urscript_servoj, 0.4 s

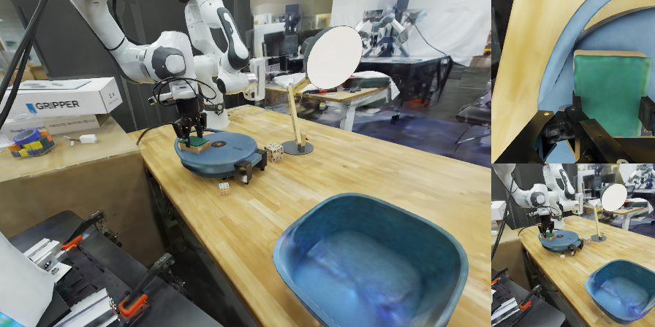R joints 31 30 -15 -118 13 146 97, 569 160 120, 0 1 -100, 100 -1 0, 56. Camera 65 -417 423, 72 51 -48, 55 -84 -6
servoj([0.5343, 0.5193, -0.2583, -2.0546, 0.2235, 2.5500, 1.6859])
rq_move(93)

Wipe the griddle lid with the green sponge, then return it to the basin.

servoj([0.5501, 0.6692, -0.2438, -1.8136, 0.2295, 2.4545, 1.7555])
rq_move(139)
